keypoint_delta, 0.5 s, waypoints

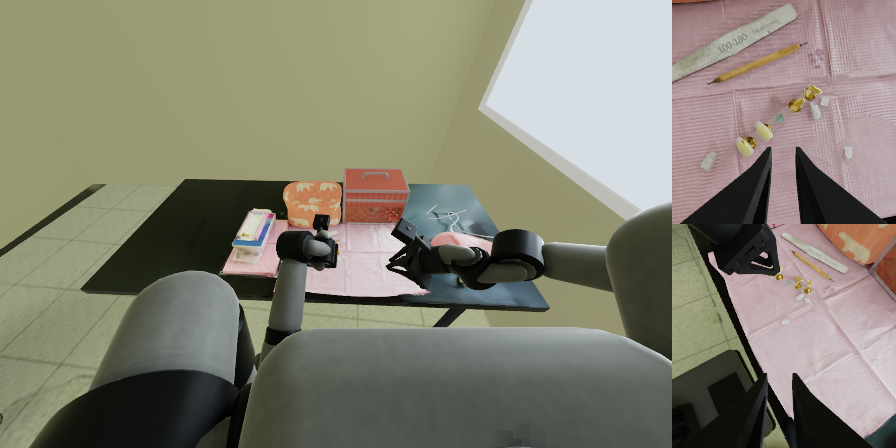R 137 443 292, -61 70 37, 50 -2 87, 18. L -37 532 376, 13 86 50, 99 -6 -15, 18. Base. Camera 598, 0 72 70, 100 0 0

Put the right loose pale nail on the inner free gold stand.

R497502495497500493501502501 L500500500505501497496501499 B500500500
